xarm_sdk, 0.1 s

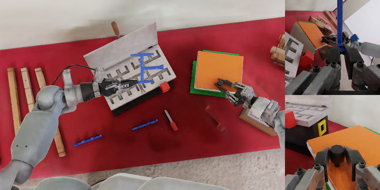R 475 -179 160, 45 85 -26, 89 -46 4, 24. L 392 139 295, 37 -93 -7, -56 -28 78, 8. Camera 122 68 1431, 20 3 -98, 16 -99 0
right.set_servo_cartesian([474.6, -179.3, 159.8, 172.2, -74.7, 70.3])
right.set_gripper_position(201)
left.set_servo_cartesian([392.3, 138.6, 294.6, 94.8, -38.6, 18.7])
left.set_gripper_position(67)

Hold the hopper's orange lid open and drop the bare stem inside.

right.set_servo_cartesian([481.9, -178.8, 181.8, 196.2, -70.1, 47.5])
right.set_gripper_position(0)
left.set_servo_cartesian([392.4, 138.5, 294.7, 94.9, -38.6, 18.7])
left.set_gripper_position(0)
